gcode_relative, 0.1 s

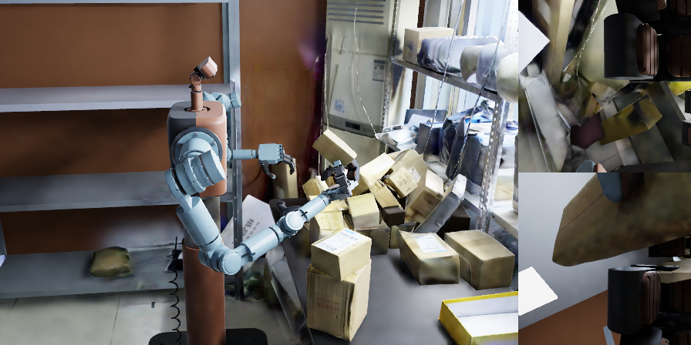R 473 -161 407, -32 22 92, -53 -85 2, 22, tips -69 -79 101, -75 -114 112, -50 -120 108, -14 -81 62, 5 -91 50. L 363 567 94, 16 34 -93, 95 20 24, 74, tips -75 68 112, -88 152 115, -65 166 113, -12 82 61, 8 91 51. Base. Head 0 50. Camera 69 -1801 966, 8 94 -34, 100 -8 0

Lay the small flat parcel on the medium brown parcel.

T1 G91 G1 X-3.8 Y-13.4 Z2.0 A6.3 B1.6 C3.8 S0.0
T2 G91 G1 X0.0 Y0.0 Z0.0 A0.0 B0.0 C0.0 S75.5
